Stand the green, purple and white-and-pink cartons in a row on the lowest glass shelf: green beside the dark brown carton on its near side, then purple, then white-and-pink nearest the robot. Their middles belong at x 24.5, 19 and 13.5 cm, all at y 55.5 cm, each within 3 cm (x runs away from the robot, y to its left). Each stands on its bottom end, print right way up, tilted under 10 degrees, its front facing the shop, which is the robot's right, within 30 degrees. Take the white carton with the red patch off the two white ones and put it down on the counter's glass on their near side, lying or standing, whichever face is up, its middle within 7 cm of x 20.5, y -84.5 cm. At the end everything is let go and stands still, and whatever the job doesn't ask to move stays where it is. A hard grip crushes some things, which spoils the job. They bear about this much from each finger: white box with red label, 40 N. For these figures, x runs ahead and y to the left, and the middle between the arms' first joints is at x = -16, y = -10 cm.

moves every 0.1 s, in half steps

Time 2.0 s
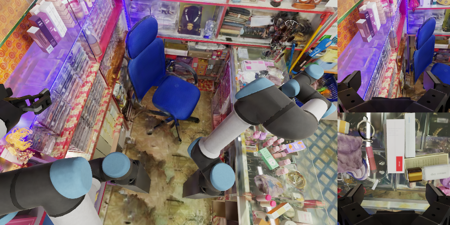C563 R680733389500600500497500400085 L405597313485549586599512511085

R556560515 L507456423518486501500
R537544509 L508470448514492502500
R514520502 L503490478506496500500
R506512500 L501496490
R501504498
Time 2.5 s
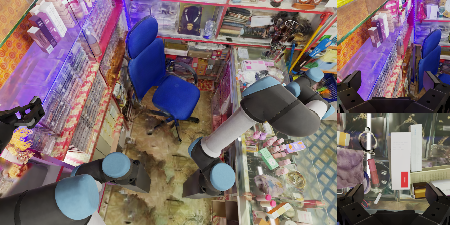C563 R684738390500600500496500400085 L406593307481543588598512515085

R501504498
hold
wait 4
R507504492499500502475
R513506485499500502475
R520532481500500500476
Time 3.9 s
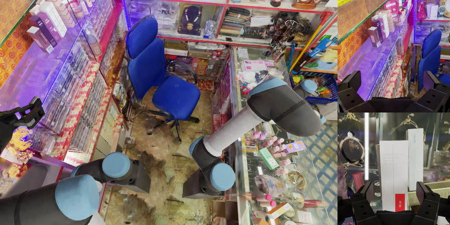C563 R689758386500600500496500400060 L406593307481544588598512516085

R498558499
R498546499
R496530499
R496520499
R498510499
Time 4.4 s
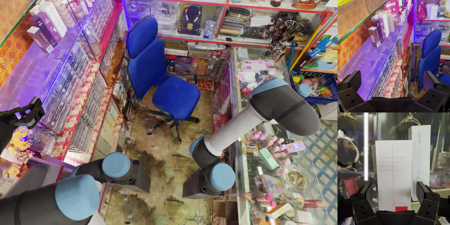C563 R689766386500600500496500400060 L406594307481544588598512516085

R498506499
R498502499498500499478
R498498499498500499478
R498496499500500500479
R498494499500498500494
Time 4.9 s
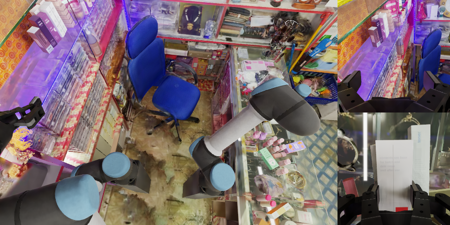C563 R688766386500600500496500400038 L406594307481544588598512516085

R500484500
R501472498
R513456477
R524444455
R539450428
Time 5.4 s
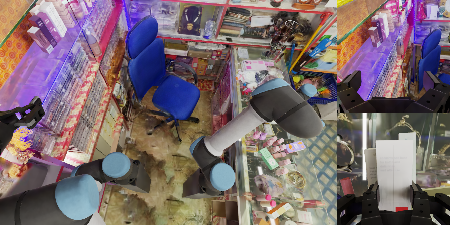C563 R691759380499600499497499400038 L406594307481544588598512516085

R543464415500498500500
R548482406500494500500
R548490406500492500500
R544500411501492498500
R540504416501494498500
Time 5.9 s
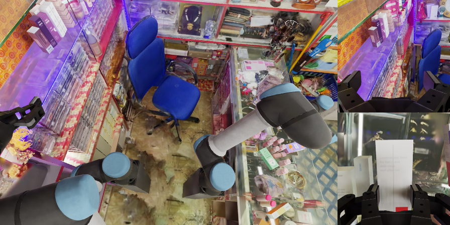C563 R702758360499600499502499400038 L406594307481544588598512516085

R528508442
R519510464
R506506487
R502502494
hold
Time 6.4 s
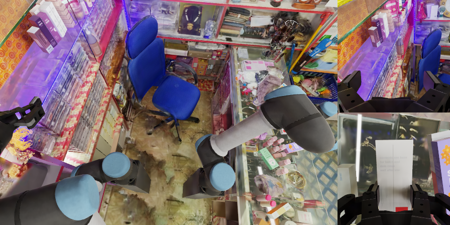C563 R705760353500600500503500400038 L406594307481544588598512516085

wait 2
R500508500
R500520500
R500546500
R500566500
R498568499
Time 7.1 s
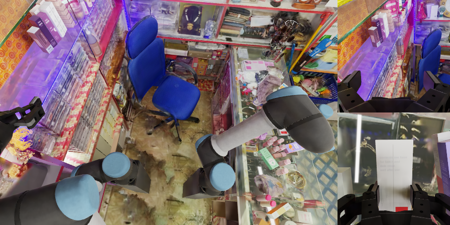C563 R705769353500600500503500400038 L406594307481544588598512516085

R498558499
R498538499
R498528499
R498514499
R498508499
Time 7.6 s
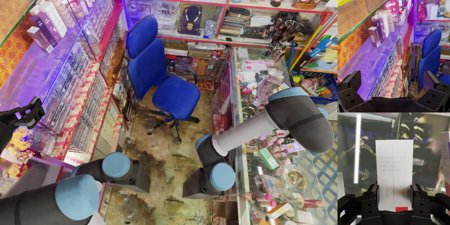C563 R705774353500600500503500400038 L406594307481544588598512516085

R498504499
R498504499
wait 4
R500500500500500500518
R500500500500500500518
R500500500500500500517
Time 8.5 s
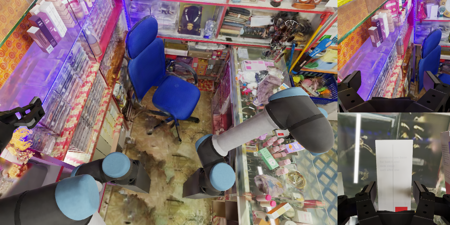C563 R705775353500600500503500400053 L406594307481544588598512516085

hold
hold
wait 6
R500488500
R500476500
R498446499
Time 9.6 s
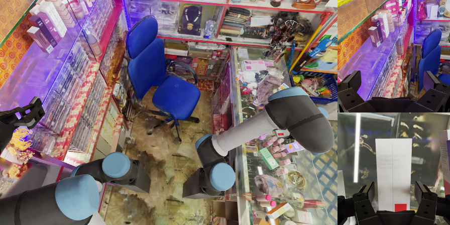C563 R704773353499600499503499400056 L406594307481544588598512516085

R500424500
R492394491501506498500
R486380483501512498500
R466378462501532498508
R451392447501548498508
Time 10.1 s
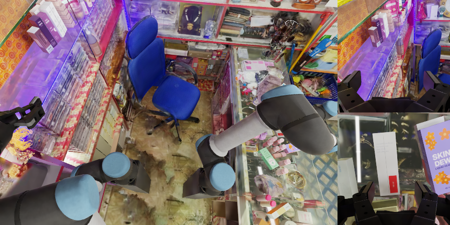C563 R699750349499600499490499400060 L406594307481544588598512516085

R438418435501562498509
R438438437501564498500
R435460434501564498500
R433468433501564498500
R431480431500564500500
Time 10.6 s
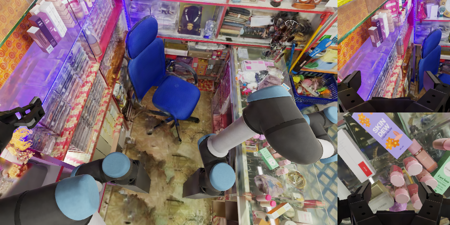C563 R684740334499600499443499418065 L406594307481544588598512516085

R431484431500564500500
R427496425501564498500
R420502419501564498500
R425518423501550498500
R431526431501534498500
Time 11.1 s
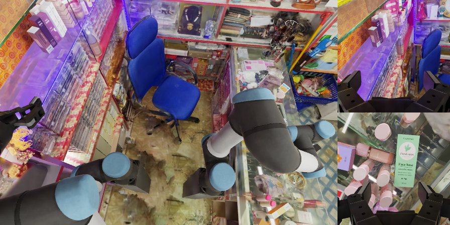C563 R666742316499600500412499452065 L406594307481544588598512516085

R457530455501514498500
R476524476501506498500
R496512493
R499504498
hold
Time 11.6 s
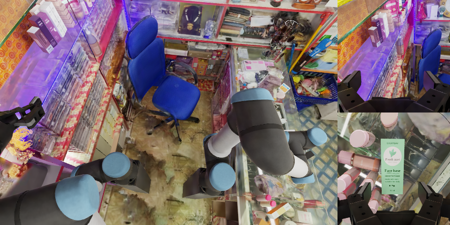C563 R662746312499600500410499456065 L406594307481544588598512516085

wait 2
R505498489
R508500480
R516520461
R522540450500502500500
R517576459
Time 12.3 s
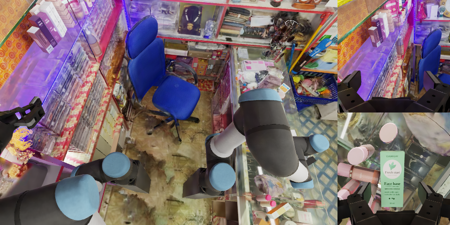C563 R665753304500600500410500457065 L406594307481544588598512516085

R509600478500504500500
R502602494
R501586496
R498562499
R498548499
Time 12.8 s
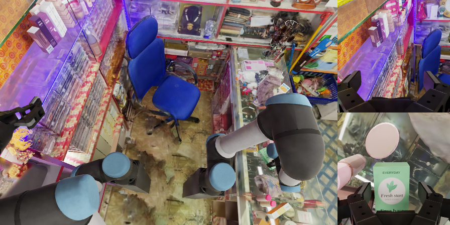C563 R666770303500600500409500458065 L406594307481544588598512516085

R500530500
R500520500
R500510500
hold
R500498500500500500461
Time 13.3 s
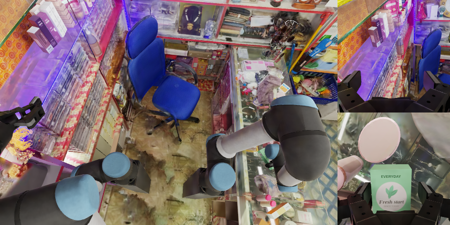C563 R665774303500600500409500458064 L406594307481544588598512516085

R500496500500500500461
R500494500500500500462
R500494500500500500478
R500478500500500500484
R500468500500500500484
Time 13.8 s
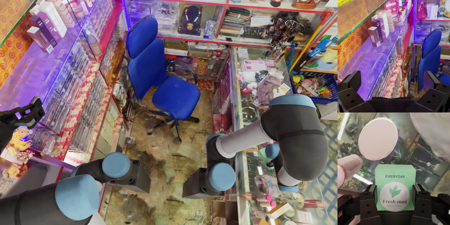C563 R665770303499600500409499458043 L406594307481544588598512516085

R502430501501500498484
R502406499
R504386499
R504386499
R504414501
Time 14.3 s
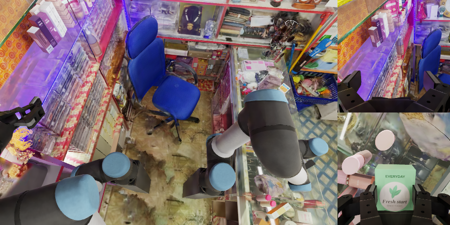C563 R665751303499600500409500458042 L406594307481544588598512516085

R504438501
R504472501
R504486501
R502496501
R502496501
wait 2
R500488508
